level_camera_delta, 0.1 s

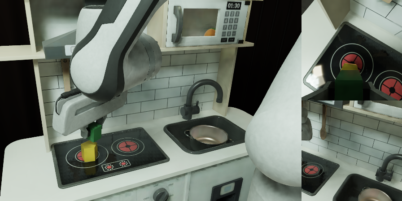R -130 307 542, -13 99 10, 55 -1 84, 26. Camera 397, 1 39 92, 100 -4 0

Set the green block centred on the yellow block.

R488513504498498500495
